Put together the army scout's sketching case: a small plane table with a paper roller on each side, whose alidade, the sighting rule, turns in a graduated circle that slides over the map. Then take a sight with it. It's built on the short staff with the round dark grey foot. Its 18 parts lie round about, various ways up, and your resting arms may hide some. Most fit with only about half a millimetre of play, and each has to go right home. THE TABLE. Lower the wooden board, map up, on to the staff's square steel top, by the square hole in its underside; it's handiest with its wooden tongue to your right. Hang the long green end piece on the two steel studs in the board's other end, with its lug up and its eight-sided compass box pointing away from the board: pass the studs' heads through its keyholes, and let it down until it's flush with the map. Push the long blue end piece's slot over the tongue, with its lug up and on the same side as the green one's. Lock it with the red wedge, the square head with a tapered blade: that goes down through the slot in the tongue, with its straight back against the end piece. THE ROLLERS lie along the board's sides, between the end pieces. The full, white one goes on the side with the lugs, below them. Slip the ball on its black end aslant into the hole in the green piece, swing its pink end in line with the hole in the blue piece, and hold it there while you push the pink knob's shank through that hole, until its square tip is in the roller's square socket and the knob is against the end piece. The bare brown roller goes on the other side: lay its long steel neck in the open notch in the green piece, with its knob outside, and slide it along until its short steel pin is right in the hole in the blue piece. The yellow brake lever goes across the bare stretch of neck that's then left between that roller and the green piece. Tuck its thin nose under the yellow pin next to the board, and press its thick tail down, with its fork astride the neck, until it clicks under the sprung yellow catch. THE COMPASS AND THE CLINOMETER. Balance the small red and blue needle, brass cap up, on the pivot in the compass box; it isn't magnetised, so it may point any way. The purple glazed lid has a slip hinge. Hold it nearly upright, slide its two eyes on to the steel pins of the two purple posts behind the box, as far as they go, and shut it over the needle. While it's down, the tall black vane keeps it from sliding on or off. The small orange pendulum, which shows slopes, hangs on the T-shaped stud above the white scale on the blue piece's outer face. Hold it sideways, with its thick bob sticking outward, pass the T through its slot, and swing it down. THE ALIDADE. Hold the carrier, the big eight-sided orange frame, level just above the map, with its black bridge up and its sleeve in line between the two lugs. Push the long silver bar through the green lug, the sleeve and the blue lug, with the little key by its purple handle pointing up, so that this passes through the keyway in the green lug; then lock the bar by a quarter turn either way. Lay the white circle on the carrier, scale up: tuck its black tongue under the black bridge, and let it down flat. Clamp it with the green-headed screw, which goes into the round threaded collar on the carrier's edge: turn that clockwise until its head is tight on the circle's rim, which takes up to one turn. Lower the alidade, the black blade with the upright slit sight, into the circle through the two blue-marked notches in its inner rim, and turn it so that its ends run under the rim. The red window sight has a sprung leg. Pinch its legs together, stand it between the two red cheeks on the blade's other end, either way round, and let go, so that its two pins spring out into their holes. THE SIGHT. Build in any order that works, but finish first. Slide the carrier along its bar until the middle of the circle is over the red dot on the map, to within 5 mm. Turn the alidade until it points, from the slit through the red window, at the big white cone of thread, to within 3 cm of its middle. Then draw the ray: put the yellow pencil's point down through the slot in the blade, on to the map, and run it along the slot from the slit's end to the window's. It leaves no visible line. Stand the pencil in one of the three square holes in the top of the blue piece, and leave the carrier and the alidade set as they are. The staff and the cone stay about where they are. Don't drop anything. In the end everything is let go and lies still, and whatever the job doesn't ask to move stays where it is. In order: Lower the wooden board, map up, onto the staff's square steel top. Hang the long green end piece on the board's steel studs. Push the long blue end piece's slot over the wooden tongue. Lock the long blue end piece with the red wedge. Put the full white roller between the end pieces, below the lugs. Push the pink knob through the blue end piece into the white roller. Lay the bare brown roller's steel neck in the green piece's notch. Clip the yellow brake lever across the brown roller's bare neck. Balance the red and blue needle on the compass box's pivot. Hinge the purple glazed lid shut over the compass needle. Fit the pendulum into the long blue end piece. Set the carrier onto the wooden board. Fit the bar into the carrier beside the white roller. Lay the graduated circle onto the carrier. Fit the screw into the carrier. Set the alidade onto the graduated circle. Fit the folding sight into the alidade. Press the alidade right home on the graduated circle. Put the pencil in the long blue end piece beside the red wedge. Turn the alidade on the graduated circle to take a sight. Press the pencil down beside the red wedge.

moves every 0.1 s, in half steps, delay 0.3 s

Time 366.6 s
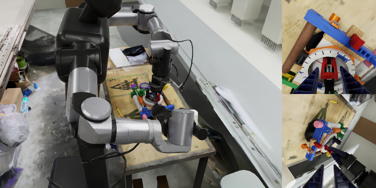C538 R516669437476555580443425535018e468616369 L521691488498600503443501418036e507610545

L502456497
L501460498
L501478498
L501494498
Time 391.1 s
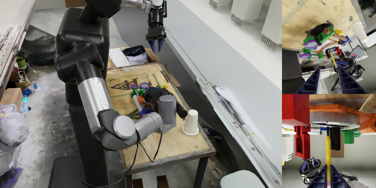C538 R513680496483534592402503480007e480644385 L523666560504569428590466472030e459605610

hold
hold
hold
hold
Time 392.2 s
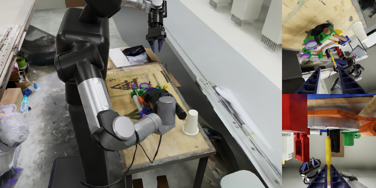C538 R513681496484534593402504481007e480645385 L523666560504569428590466472030e459605610

R500510500
R500508500
R498508499
R498508499
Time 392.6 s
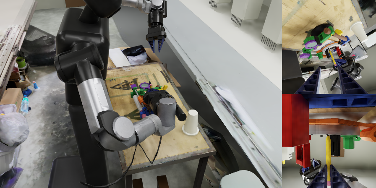C538 R513683496484534593402504481007e480645386 L523666560504569428590466472030e459605610

R500500500
hold
hold
hold
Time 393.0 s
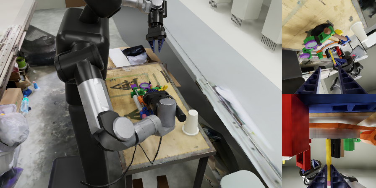C538 R513683497484533593402504481007e480646386 L523666560504569428590466472030e459605610

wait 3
R499502502
R498502503
R498502503
R498504503
R503504499
R508502495
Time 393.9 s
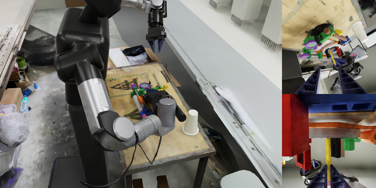C538 R513683497484533593402504482007e480646386 L523666560504569428590466472030e459605610

R513502492
R515502491
R517502489
R517502489
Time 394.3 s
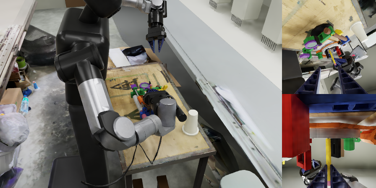C538 R513683496483533593402504481007e480646386 L523666560504569428590466472030e459605610

R517502489
R515502491
R515502491
R517502489
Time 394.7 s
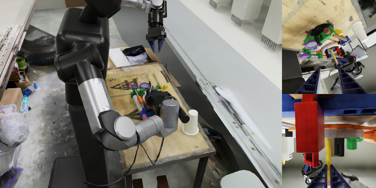C538 R516683495483533593402503481007e481646386 L523666560504569428590466472030e459605610

R513502494
R507502497
R503502499
hold
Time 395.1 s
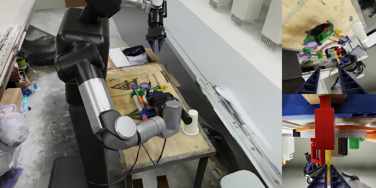C538 R518683493483533593402504481007e481646387 L523666560504569428590466472030e459605610

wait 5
R500494500
R500486500
R496472502
R495460504
R492436505
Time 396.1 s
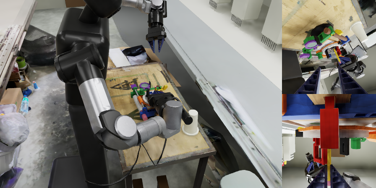C538 R519683493484534593402503482007e482645386 L523666560504569428590466472030e459605610

R491418506
R485426483503492499494
R479442455502488501494
R479472429499486502494
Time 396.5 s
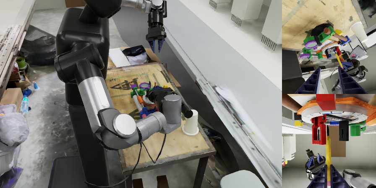C538 R518672493484534593402503482007e482640383 L523666560504569428590466472030e459605610

R475494417499482502494
R485526435499488502494
R493544460
R492552483
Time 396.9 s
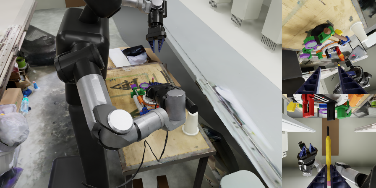C538 R514665482475534591404503473007e481634379 L523666560504569428590466472030e459605610

R496554495
R497550501e500538522
R497548501e500536522
R499524502
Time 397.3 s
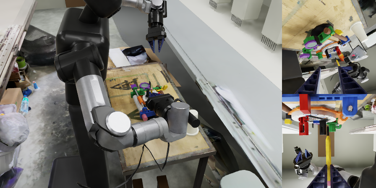C538 R513674475473535590405503470007e479636379 L523666560504569428590466472030e459605610

R497504501
R497498501
R497498501
R497496501
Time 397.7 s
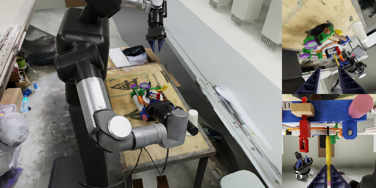C538 R513682475473535590405502470007e479641382 L523666560504569428590466472030e459605610

R497496501
R497496501
R497496501
R497496501
R497496501
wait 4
R497500501497498501494
R498502499494500498494
R498510499
R498514499
R500514500
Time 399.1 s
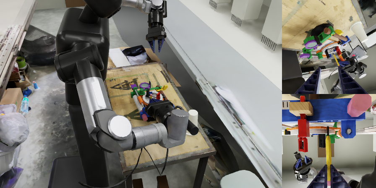C538 R512682475472536589405502469007e479641382 L523666560504569428590466472030e459605610

R501516498
R500518500
R500514500
R498514499
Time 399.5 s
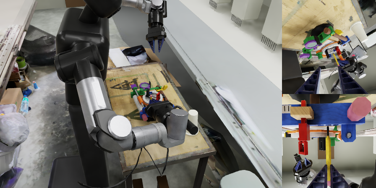C538 R512684475472536589405502469007e479641382 L523666560504569428590466472030e459605610

R501516498
R501514498
R501510498
R500508500
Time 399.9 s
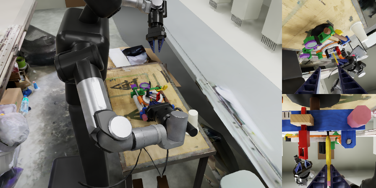C538 R512686475472536589405502469007e479642383 L523666560504569428590466472030e459605610

R500510500
R500510500
R500508500
R500508500
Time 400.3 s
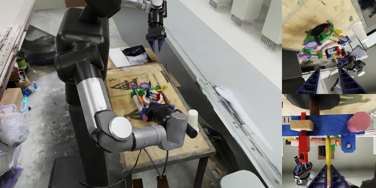C538 R512687475472536589405502470007e479643383 L523666560504569428590466472030e459605610

R500514500
R498518499
R500500500
R500500500
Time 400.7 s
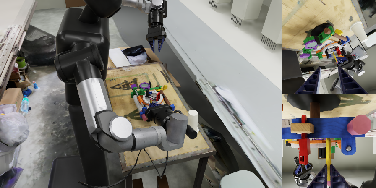C538 R512689475472536589405502470007e479644384 L523666560504569428590466472030e459605610

hold
hold
hold
R503502499502502501494
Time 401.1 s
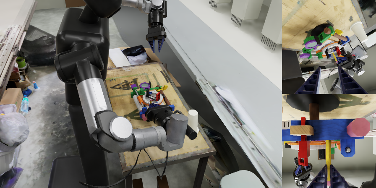C538 R512689475472536589405502469007e479644384 L523666560504569428590466472030e459605610

R501502498503502502494
R501508498
R501514498
R500512500
R500512500
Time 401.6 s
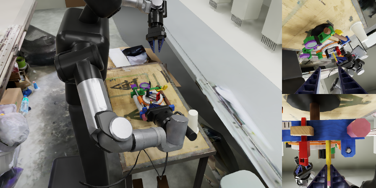C538 R512689475472535590405502470007e479644384 L523666560504569428590466472030e459605610

R500514500
R500512500
R500508500
R500508500
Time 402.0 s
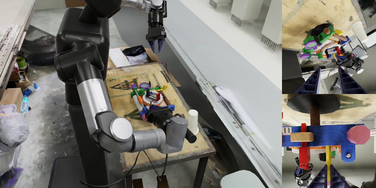C538 R512692475473535590404502470007e479646385 L523666560504569428590466472030e459605610

R500506500
R500500500
hold
hold
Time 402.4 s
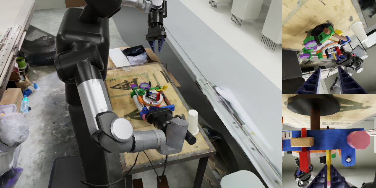C538 R512693475473535590405502470007e479646386 L523666560504569428590466472030e459605610

hold
hold
R500502500500500500514
R500502500500500500512
R500500500500500500508
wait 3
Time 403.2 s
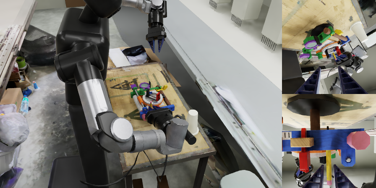C538 R512693475473535590405501470018e479646386 L523666560504569428590466472030e459605610

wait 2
R504498491
R506494483
R511488469
R513484461
R515486459
R514486464
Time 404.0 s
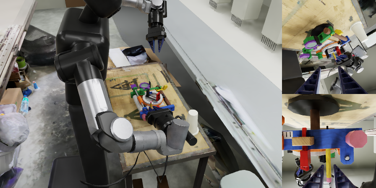C538 R513692472472535590405501470018e479645385 L523666560504569428590466472030e459605610

R509492479
R504496493
hold
hold
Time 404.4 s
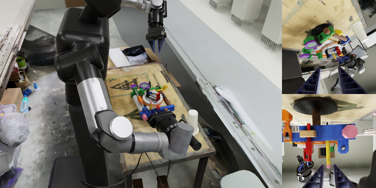C538 R515690465472535590405501470018e479643384 L523666560504569428590466472030e459605610

L494506480506516494500
L488512459513530487500
L485512435516544482500
L482516429519552479500
L479516422519556479500
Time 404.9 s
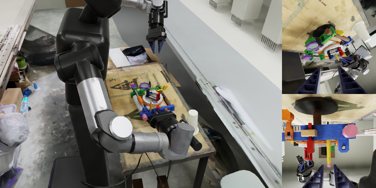C538 R515689465473535590405501470018e479643383 L522668556499573431585464461030e462606609

L478518424521556478500
L480518425520556477500
L480516425519556479500
L479518426521556478500
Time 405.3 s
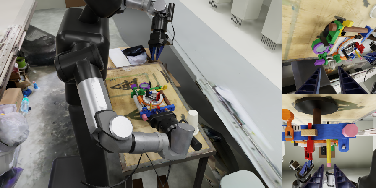C538 R515689465473535590405501470018e479643383 L519671543489582444561461431030e470607606

L480518425521554478500e565520447
L479518426521554478500e568520437
L480516425519556479500
L480516428521556478500
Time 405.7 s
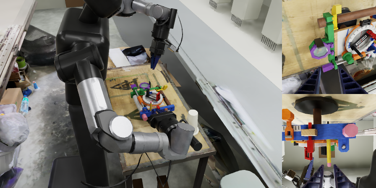C538 R515689465473535590405501470018e479643383 L516676528484592464521467408030e482609597

L482518429521556478500
L483518431520552480500
L483518434520550480500
L486514448516540482500
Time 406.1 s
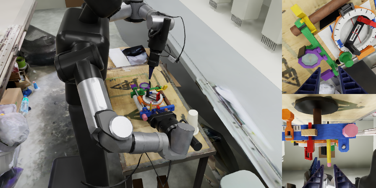C538 R515689465473535590405502470018e479643383 L512680513489598484478482404030e496612582

L489510462513532487500
L497504483506516494500
L501500496e503486492
L503500502e500486500
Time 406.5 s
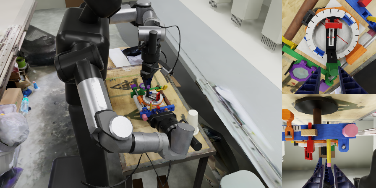C538 R515689465473535590405501470018e479643383 L509683499501600500445500417030e504611564

hold
hold
hold
L502520504
